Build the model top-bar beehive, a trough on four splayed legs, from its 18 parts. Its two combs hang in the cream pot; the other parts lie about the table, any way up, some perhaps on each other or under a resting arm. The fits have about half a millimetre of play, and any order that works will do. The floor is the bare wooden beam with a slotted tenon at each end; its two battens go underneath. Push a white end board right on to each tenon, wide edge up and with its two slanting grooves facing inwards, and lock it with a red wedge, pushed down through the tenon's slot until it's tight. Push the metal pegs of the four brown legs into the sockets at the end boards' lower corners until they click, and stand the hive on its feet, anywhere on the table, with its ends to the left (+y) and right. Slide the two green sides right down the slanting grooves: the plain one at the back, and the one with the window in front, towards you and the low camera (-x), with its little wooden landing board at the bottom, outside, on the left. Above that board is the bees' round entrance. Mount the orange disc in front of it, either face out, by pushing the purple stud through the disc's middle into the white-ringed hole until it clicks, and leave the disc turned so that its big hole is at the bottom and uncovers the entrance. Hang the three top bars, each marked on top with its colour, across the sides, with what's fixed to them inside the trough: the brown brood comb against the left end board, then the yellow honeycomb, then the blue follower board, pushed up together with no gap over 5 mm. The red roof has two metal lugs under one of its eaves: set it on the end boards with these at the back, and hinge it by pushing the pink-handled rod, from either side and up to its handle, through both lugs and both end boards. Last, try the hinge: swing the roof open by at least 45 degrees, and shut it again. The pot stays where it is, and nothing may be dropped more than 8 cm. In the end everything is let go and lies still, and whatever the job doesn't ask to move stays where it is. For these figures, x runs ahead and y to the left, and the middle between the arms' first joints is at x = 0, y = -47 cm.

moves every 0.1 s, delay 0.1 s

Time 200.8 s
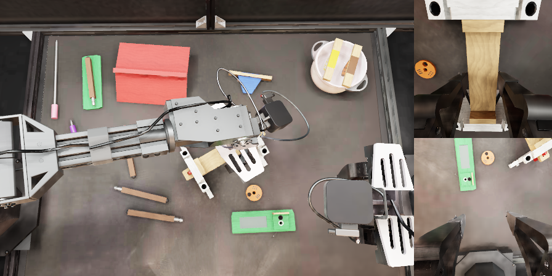C578 R549624250470595500500500600051 L508662277500600500449500586035

L500500500
L499500500
hold
L499500500500500500515
L499500501500499500515
L499499500500500500513
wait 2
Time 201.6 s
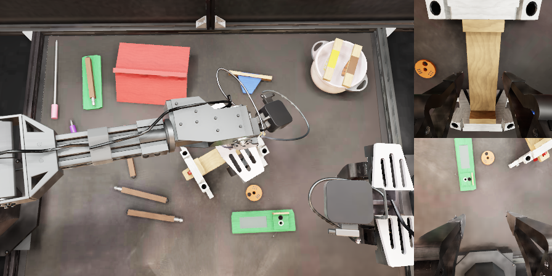C578 R549624250470595500500500600051 L508662277500600500448500586049

hold
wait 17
L499485500
L496470499
L498472499
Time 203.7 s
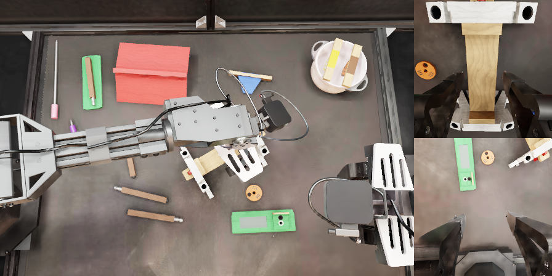C578 R549625250470595500500500600051 L506659277498600499448500586049

L490474495501503497500
L480477491501505496500
L472477488501507495500
L469480486501508496500
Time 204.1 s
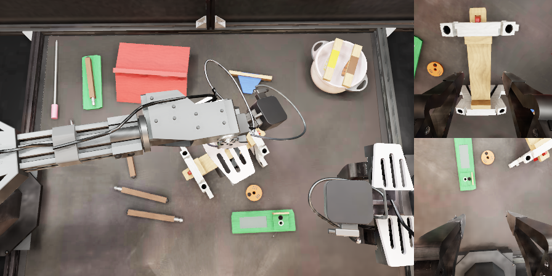C578 R549625250470595500500500600051 L500649274503600500452501588049

L467482487501507496500
L467484486501507496500
R490505499500500499481 L466485487501507496500
R480510499500501498481 L466486487502508497500
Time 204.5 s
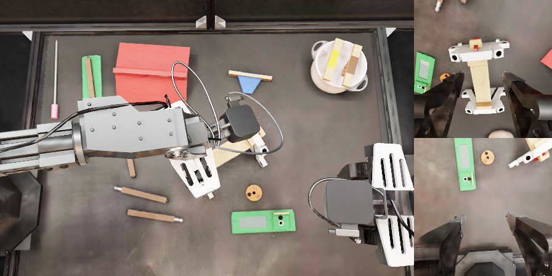C578 R549625250470595500500500600044 L488641270509600501460503592049

R472511498500502498488 L466487486501508497500
R466511497500502498500 L467486486501508497500
R463512496500502498500 L467488487501507497500
R461513496500502498500 L467488487501507498500
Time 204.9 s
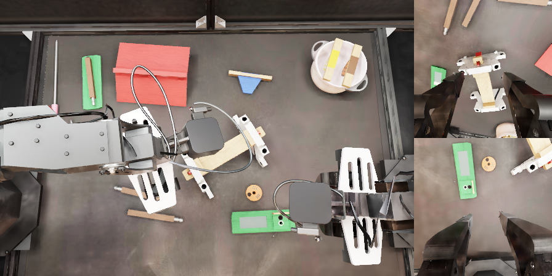C578 R539631249475597501502500600033 L476633265515599502469503595049

R460513496499501498500 L467489486501507498500
R460512497499502498500 L467489486501508498500
R459511496499502498500 L467489486501508498500
R459511496499502498500 L467489487502508498500
